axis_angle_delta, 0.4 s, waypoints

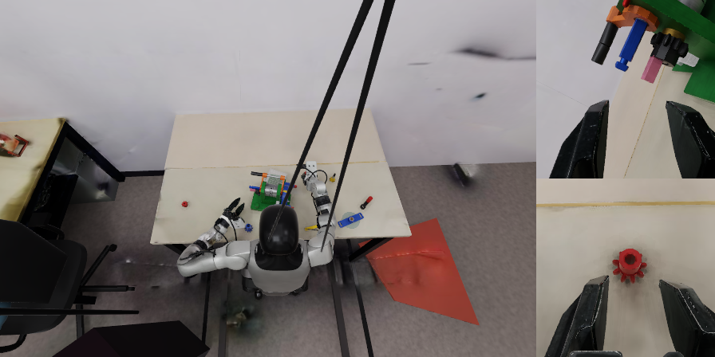R 442 -157 53, 71 4 -70, 5 -100 0, 33. L 254 166 126, 84 -54 -2, -27 -37 -89, 36. Camera -179 24 1119, 49 2 -87, 1 -100 -1

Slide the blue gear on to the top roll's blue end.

right position: 0.0 0.0 0.0; rotation: -0.66 0.03 -0.75 0.1; gripper: 3.2
left position: -4.7 -4.0 -1.7; rotation: -0.73 0.59 0.34 27.1; gripper: 3.6
